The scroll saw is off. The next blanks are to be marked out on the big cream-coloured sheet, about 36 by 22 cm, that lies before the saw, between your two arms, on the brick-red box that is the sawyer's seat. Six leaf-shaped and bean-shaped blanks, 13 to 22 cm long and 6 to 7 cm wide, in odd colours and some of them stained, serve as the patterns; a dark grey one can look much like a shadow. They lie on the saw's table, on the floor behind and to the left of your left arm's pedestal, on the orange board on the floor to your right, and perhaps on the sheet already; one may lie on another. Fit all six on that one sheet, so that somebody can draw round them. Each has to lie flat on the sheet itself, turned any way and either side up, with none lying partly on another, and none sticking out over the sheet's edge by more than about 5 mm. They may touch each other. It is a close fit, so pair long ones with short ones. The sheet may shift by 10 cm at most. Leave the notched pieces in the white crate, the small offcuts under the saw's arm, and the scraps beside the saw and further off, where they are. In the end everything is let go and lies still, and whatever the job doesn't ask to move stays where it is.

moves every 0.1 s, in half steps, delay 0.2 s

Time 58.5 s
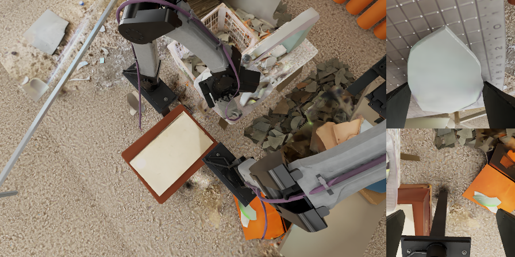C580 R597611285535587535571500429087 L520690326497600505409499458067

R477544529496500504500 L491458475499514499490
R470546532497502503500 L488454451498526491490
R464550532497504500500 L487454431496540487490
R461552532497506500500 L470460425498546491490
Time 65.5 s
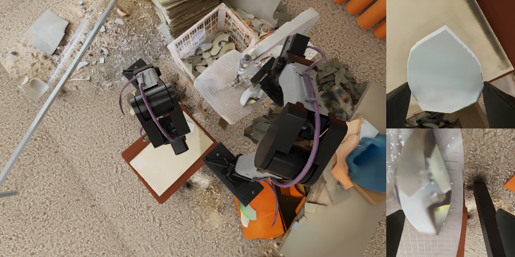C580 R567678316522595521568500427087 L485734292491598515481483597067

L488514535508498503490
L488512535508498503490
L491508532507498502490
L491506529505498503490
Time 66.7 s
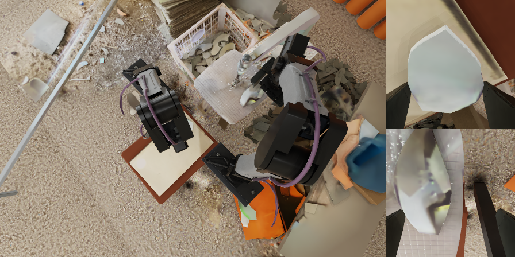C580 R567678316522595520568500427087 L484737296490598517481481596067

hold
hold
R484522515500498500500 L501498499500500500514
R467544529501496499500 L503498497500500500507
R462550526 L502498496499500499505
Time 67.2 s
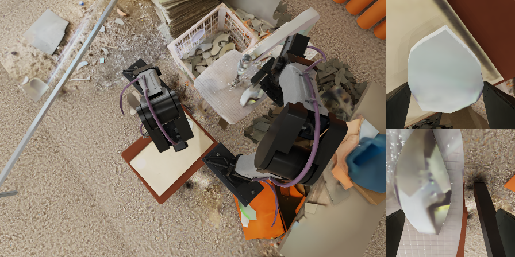C580 R567679316522595521569500427087 L483737297489598518481480596067

R480538507 L503498492
R497522503 L505496493
R506510500 L505490493
R506504497 L505482490
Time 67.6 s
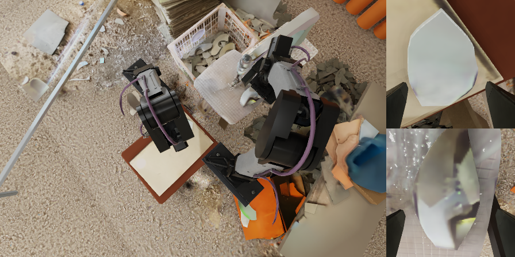C580 R561686320521595522571501430087 L483737297489598518481480596074

R506502497 L506462489
R507500499 L509444486
R507500499 L525440477492486494500
R506500497 L537444472489474491500
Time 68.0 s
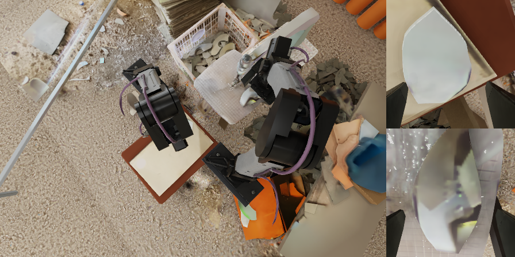C580 R561687320521595522571501429087 L483734298488597520481478596074

R506500497 L545442476489460488500
R504500499 L550438474491452487500
R503510500 L557432470489448485500
R501520501 L563428465487446482500
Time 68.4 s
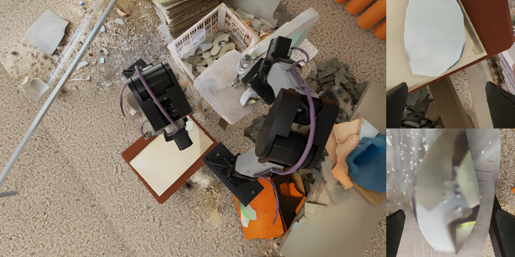C580 R562687320522595522570500429087 L486725298488598517469480593074

R500518497 L562420471487446482500
R499510496 L559414476488444484500
R499504496 L547438477489460485500
R499504496 L545436481488460487500
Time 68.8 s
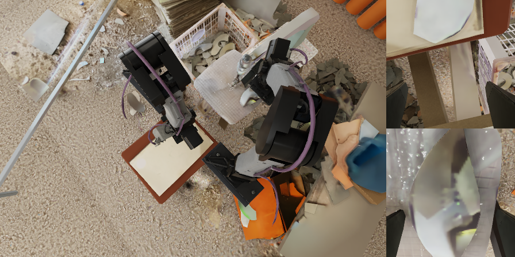C580 R562689320523595522570500428087 L493715297488599512444483581074

R499504496 L540426494491456490500
R499504496 L539436489489464488500
R499504496 L543430485488462487500
R499504496 L535424500491458490500
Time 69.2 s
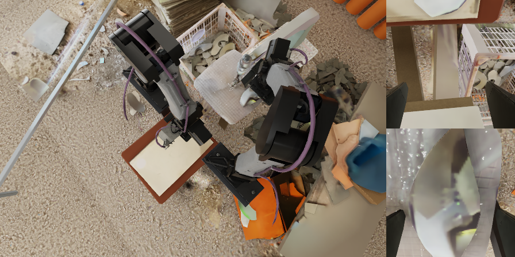C580 R562689320523595522570500428087 L497706298489599509428486568074

R499504496 L533434495491464490500
R499504496 L537430494486462488500
R499504496 L531426507488456489500
R499504496 L533418519486448488500
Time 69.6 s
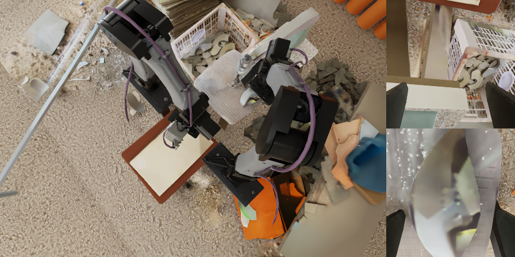C580 R562689320523595522570500428087 L501697301490599506416488554074

R499504496 L534418520487446485500
R499504496 L527428527488446489500
R499504496 L524436532489446491500
R499504496 L516446536489446491500
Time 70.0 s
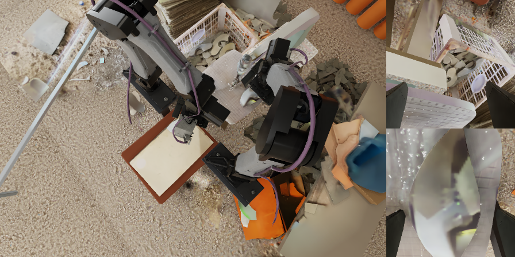C580 R562689320523595522570500428087 L503687307491600502405491531074

R499504496 L513452539491446490500
R499504496 L505462541491446490500
R499504496 L499470544490446492500
R499504496 L491480543492450494500
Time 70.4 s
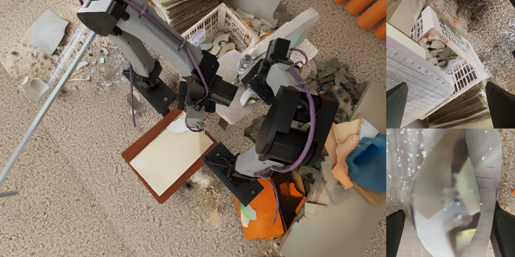C580 R562689320523595522570500428087 L503681316492600497400492502074

R499504496 L484490539493456498500
R499504496 L480496531494464500500
R499504496 L486496518496476498500
R499504496 L487496512496480498500
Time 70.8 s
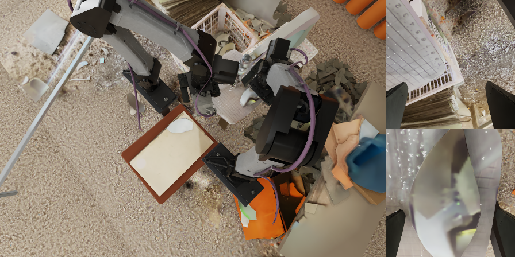C580 R562689320523595522570500428087 L503679324496600492403494476074

R499504496 L488496514496482498500
R499504496 L488496514497482497500
R499504496 L489496512497484497500
R499504496 L491496511499484499500
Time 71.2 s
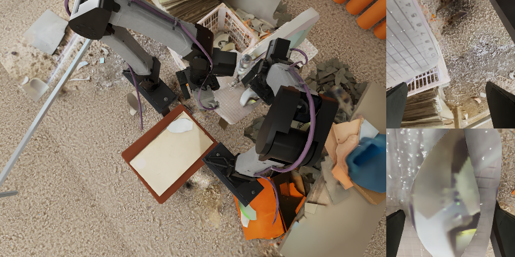C580 R562689320523595522570500428087 L501680327496600491406493466074

R499504496 L491496511499484499500
R499504496 L491498511499484499500
R497504497 L493496507497488497500
R499504496 L496494501497492497500
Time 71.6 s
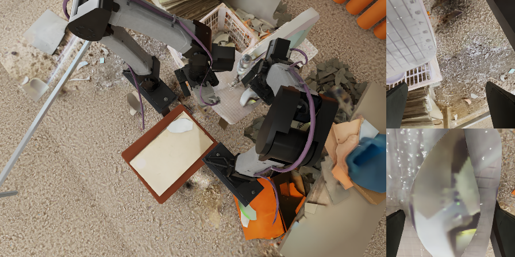C580 R562689320523595522570500428087 L499681330496599491409492459074

R499504496 L497492497
R499504496 L497492497
R499504496 L497492497
R499504496 L500494497
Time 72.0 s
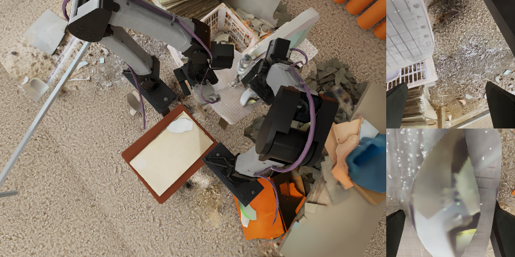C580 R562689320523595522570500428087 L498681330496599490410492457074

R499504496 L500496497
R499504496
R499504496
R499504496
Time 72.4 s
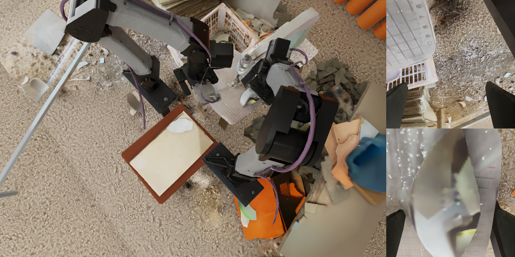C580 R562689320523595522570500428087 L499680330498599489411493456074

R499504496
R499504496
R499504496
R499502499500500500460 L494506511499490501513
R500498500500500500460 L486512523499480501513
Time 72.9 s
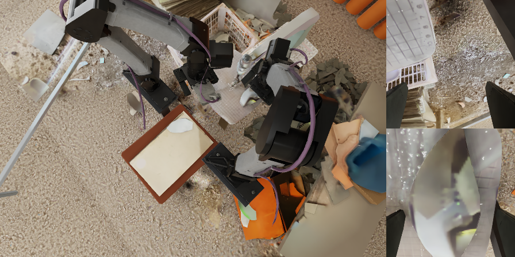C580 R562689320523595522570500428087 L499680330498599489411493455074

R497494500500498503460 L478522538498468504508
R497494500500498503460 L473526545497460503500
R497494500500498503460 L475532550497454503500
R497494500500500503460 L473536548497454503500
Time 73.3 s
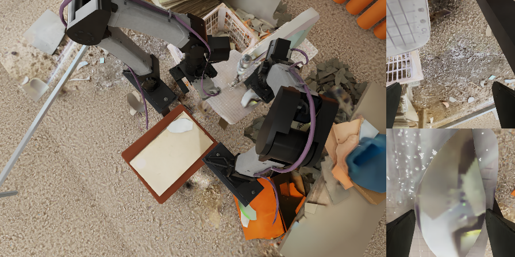C580 R563689320523595522569500428066 L495682335497599488418490443086

R497476500 L471538548497454503500
R497460500 L465542545494454505500
R496454487506486500490 L464542543494454505500
R494448478513472499490 L464544541494456505500
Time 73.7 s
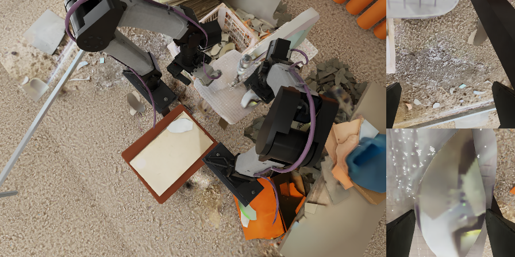C580 R562689319523595519569498428066 L490688343501599486438490422086

R488448460517458501490 L462544539494456505500
R482454447515450502490 L460546539494458505500
R476462443514444501490 L457548536494458505500
R472466445514442501490 L456550534494458505500
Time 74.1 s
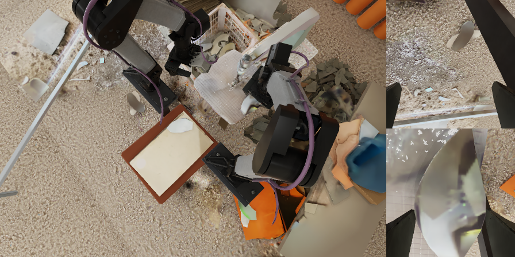C580 R560684311519595523578499437066 L484695351503599485465487407086

R467470449514440501490 L454554530494458505500
R465474449513440502490 L452558527494456505500
R463476456514440501490 L449560521494456505500
R460478461514438501490 L448562520494456505500
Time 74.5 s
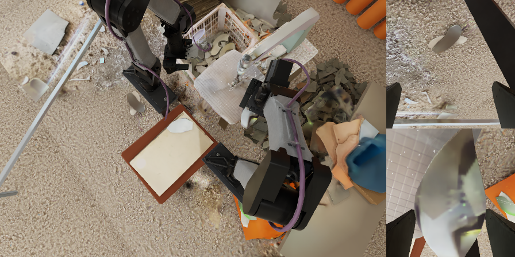C580 R555680300512594531592501460066 L477703358506599485492485401086

R455478471513438499490 L447562516493454507500
R452480476511438501490 L446564511494454508500
R447484486511438501490 L444564510494454508500
R445484493513438502490 L443566511497452508500
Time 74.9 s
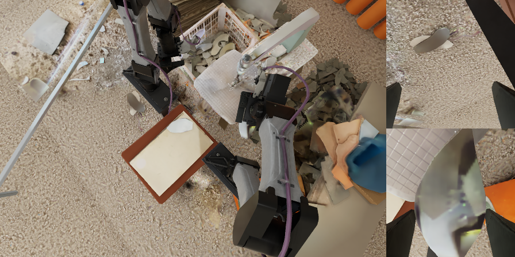C580 R550678292503593536599502487066 L469713362510598485520483403086

R443486500510438502490 L440568511497452508500
R440486505508440503490 L441568515498452510500
R439488509507440502490 L441568518498452510500
R438486512508442503490 L441570518498452510500
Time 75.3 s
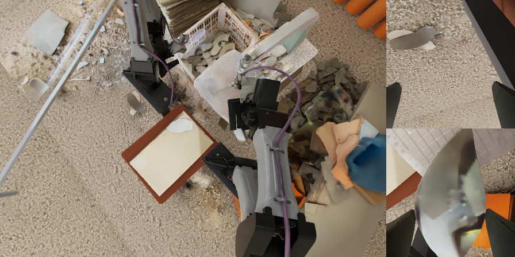C580 R542677290492593537599501517066 L460724362512598486547482413086

R455486513507458505490 L457548512500468508500
R455486516505460503490 L457550506500468508500
R449484521505454503490 L453558507501464507500
R456482523507462505490 L459550505498470507500
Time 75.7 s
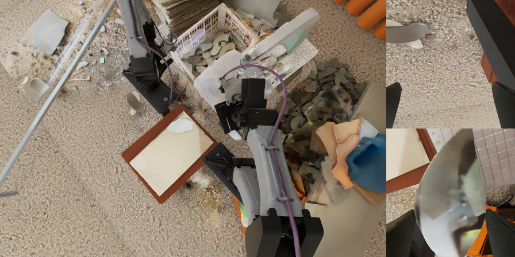C580 R534678289484593534591501542066 L452734364513599489567483428086

R453478529510462505490 L457552501498470507500
R446476530512456505490 L453562502500466508500
R453476531512464505490 L460552501500470508500
R449480527511462506490 L459554494498468507500
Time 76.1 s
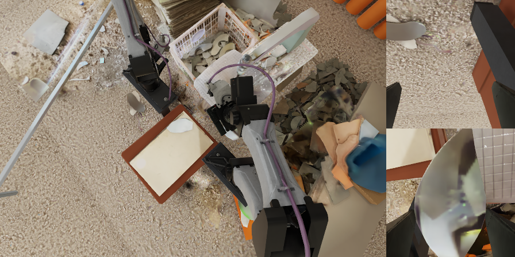C580 R529679289478594527581502559066 L446741365513599492580485441086

R442484525511456506490 L454562493501464507500
R451482523510462508490 L461554495501470507500
R448486517510460508490 L461556487498468507500
R441490515510456508490 L457564488498464507500
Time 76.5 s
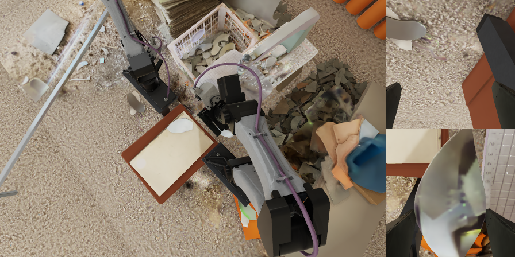C580 R522680289474594522568502573066 L440750364512599496590487458086

R447488516510462508490 L462556491498470507500
R449494509508462509490 L461558487500466508500
R443498505508458509490 L457564485501464507500
R450498504505464509490 L464556484500470506500
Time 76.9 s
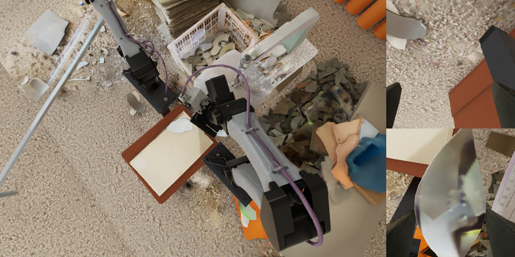C580 R517682288471594517553501585066 L434758363511599499596489476086

R453508496504460507490 L463558480500466506500
R451514493504456507490 L460566482501464507500
R457512491504462507490 L467558484500470506500
R463522482500460506490 L467560478500466506500
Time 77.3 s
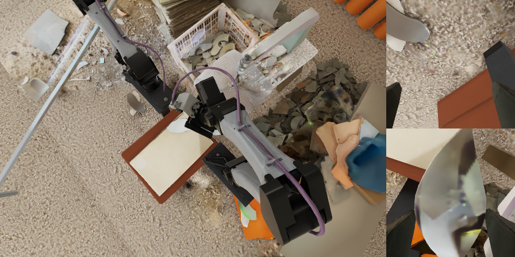C580 R511684288468594513536500593066 L428766362509600503599491494086

R463528482500456506490 L463568480501464507500
R468522486500462506490 L467558481500468506500
R468526483500458506490 L470560476500466506500
R464530484501454507490 L466566477501462507500
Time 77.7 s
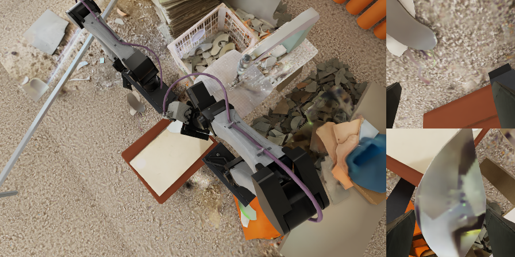C580 R506689286467594506518500598066 L421775360506600506599494514086

R470526484498462507490 L473558479500468506500
R473530482497458505490 L472560474498466504500
R467534484501454507490 L466568477500462506500
R470528484498460507490 L471558477500468506500
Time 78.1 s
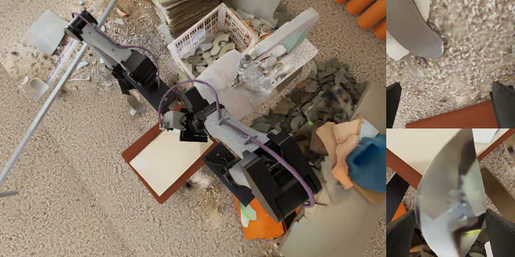C580 R504694284467595499499500600066 L416784358502600509595495532086

R474528480498462507490 L480556472498468504500
R472526487500462508490 L483554475498470504500
R474526483498462507490 L476558476500470506500
R480516486498472507490 L487542479498478504500
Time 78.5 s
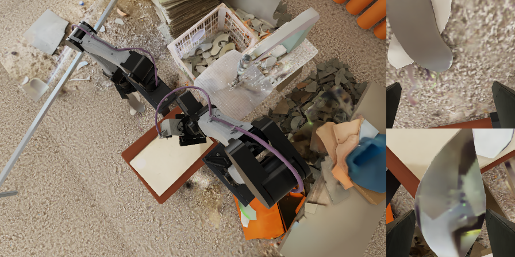C580 R501700282468595493481500598066 L410792356498599511588497548086

R479512489500474508490 L491536481498480504500
R478512490500476508490 L492534483498482504500
R478514487498478507490 L491536481498482504500
R481512488497480508490 L492534483497486503500
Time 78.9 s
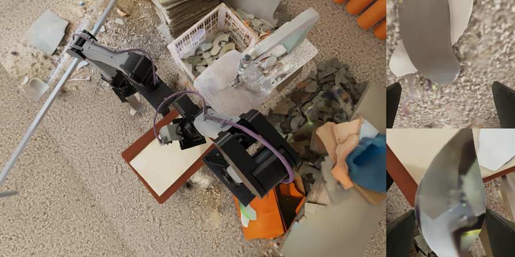C580 R500704280470595489468500595066 L407797354495599512581497559086

R481510490497482508490 L495532486497488503500
R482508492497484508490 L497528484497488503500
R481508490498484507490 L502528482496488501500
R479506492498484507490 L504530480497488500500
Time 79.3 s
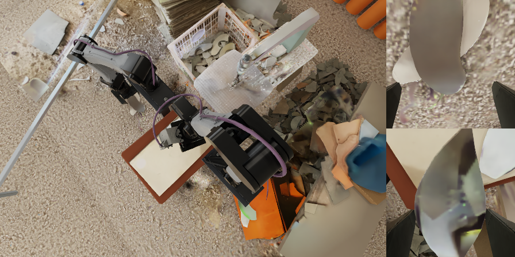C580 R499706279471595487460501592066 L404800353492599513576498565086

R482504492498486507490 L505526482497492500500
R485500495497490508490 L508520485496494501500
R485498498497492508490 L511516488
R483498496497494508490 L512516489
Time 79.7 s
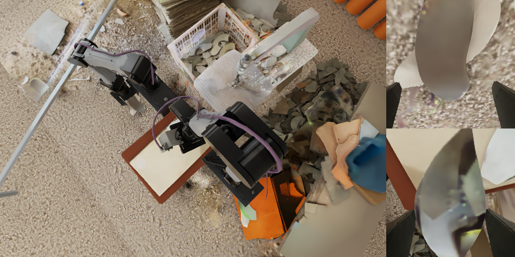C580 R498708279472595485455501590066 L403802352491599513573498569086

R485496498497496508490 L512516489
R483496499498496510490 L511516488
R484496501498498507490 L510512491
R489496502 L502506496
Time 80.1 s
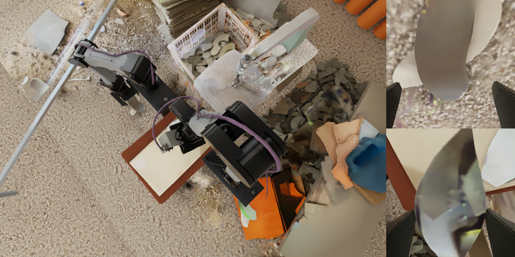C580 R498708278472595484454501589066 L403803352491599513572497569086

R493496501 L494502500
R494496503 L491500502
R496498504
R496498504
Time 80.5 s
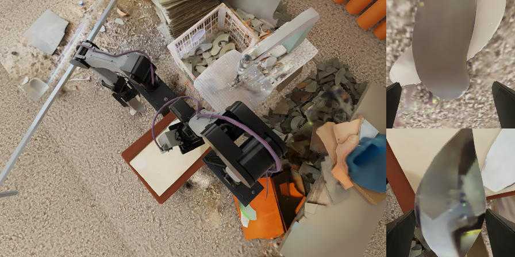C580 R497708278470594483453501588066 L404804351491599511572499570086

R496498504
R496498504
R497498503
hold
hold
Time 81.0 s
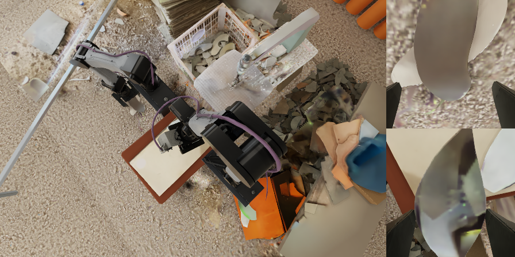C580 R496708278469594483453501588066 L404804351491599511572499570086

hold
R503526492501494499490
R504552480500488497490
R518576460495484494490
R536586441491480487490
R540586437491480487490
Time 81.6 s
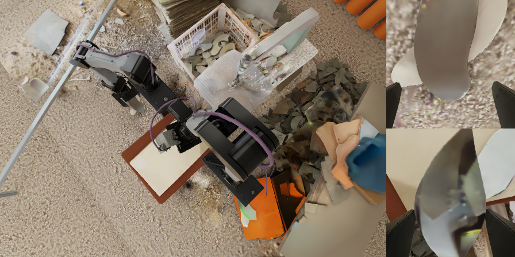C580 R493712279467593485450497587066 L404804351491599511572499570086

R534562451493484490490
R535556455493484490490 L497514500
R528552462496484493490 L496526501
R529554460496484490490 L497532500500502497500
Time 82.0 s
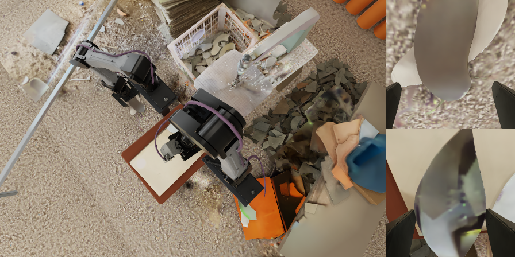C580 R496724272472594479443501582066 L404804351490599511572499570086

R530546462496488490490 L503528497
R529536469498490491490 L501522499
R527528476499492493490 L499518499
R527518479499494493490 L499512499
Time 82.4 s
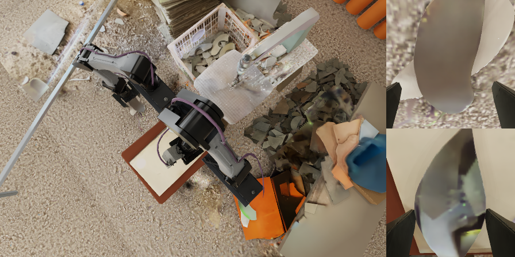C580 R496732268475594476437503578066 L403809351491599511572499570086

R528516480498496491490 L503512497
R529516482498496491490 L504514496
R531516483498498491490 L504516496
R528514486499498493490 L506516495
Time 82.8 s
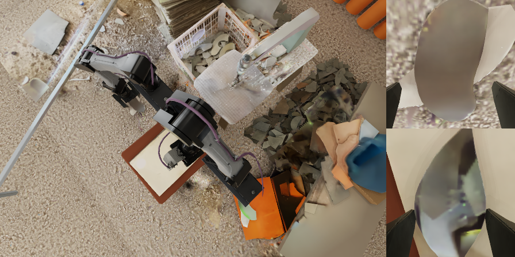C580 R497735266476594475436504576066 L402811352490599511572499569086

R526512487499498493490 L504518496
R526510487499498493490 L504514496
R523506490500498494490 L504508496
R520504493 L503504497
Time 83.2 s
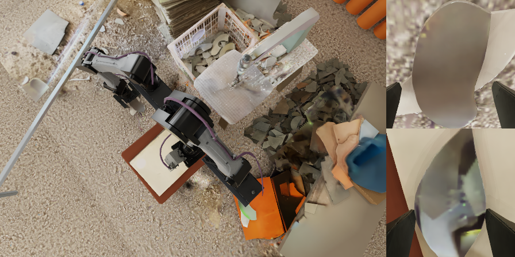C580 R498737265477594474436505576066 L402814352490599511572499569086

R522502491
R523502490499498493490
R523502490499498493490 L503502497
R522502491500498494490 L503500497
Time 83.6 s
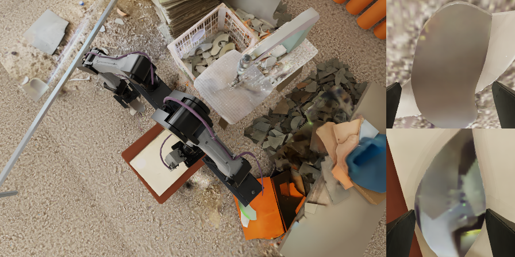C580 R498738265477594475435505576066 L402815352491599511572499569086

R517502492
R512502495
hold
hold
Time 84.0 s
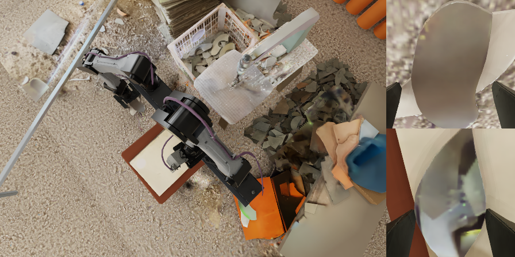C580 R501738264479594474435507576066 L402815351491599511573499569086

hold
hold
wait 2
R499498501500500500514 L503498500500500500460
R497498503500500500507 L501496501500500500460
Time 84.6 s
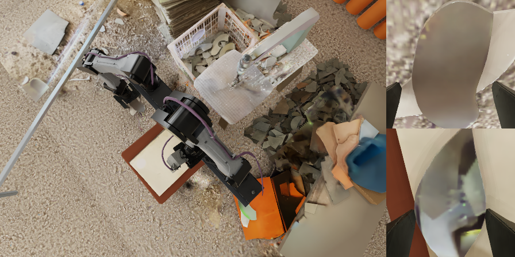C580 R501738265479595475435506576066 L402815351491599511572499569086

R494496503500500503505 L501496501500500500460
R494494503 L499496501500500500460
R496488504 L499496501500500500460
R494482505 L499496501500500500460
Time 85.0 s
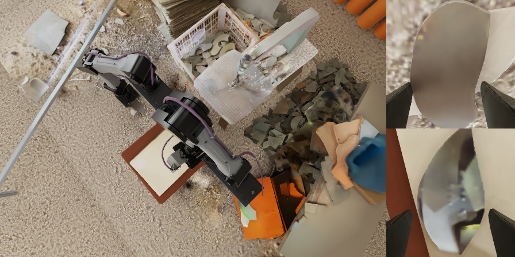C580 R501738265479595475435506576073 L403815351491599511573499569064

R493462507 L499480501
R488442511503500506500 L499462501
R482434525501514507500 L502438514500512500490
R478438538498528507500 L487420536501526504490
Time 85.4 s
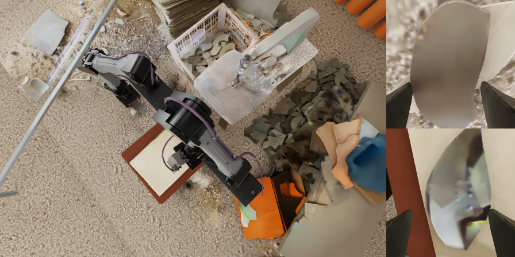C580 R502735263482595473434509575072 L406814350494599510572498569064

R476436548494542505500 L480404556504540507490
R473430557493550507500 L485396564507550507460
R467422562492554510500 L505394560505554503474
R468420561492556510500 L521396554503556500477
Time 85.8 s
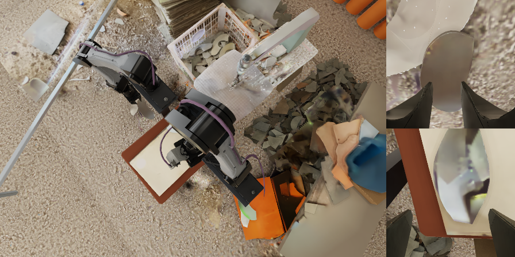C580 R503726266482594472443513581072 L413803350500600509580495560024

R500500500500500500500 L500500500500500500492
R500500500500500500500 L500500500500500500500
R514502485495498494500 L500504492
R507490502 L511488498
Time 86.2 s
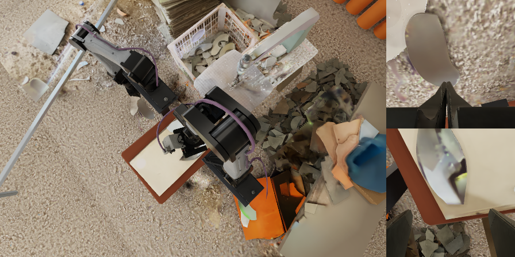C580 R502719271477594474458515589072 L417793354505600509589492544000

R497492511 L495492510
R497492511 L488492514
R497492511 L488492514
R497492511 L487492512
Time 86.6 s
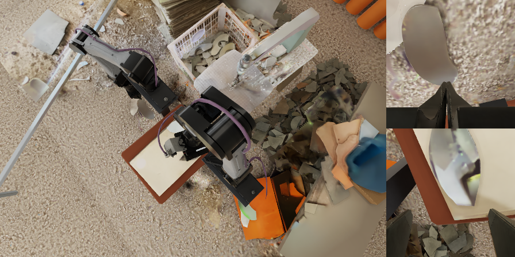C580 R503720269480593471457518588072 L419793352506599508588491546000

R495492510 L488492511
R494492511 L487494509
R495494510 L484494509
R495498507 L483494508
